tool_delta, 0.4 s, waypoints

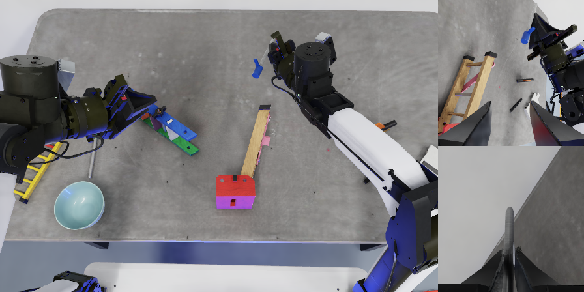R 124 603 521, -29 35 89, 42 88 -21, 7. L -124 485 295, 68 53 50, 57 -82 9, 29. Camera 839, 0 91 41, 100 0 0

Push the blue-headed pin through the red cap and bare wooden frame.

R435417468519492547493 L523557477488517450501
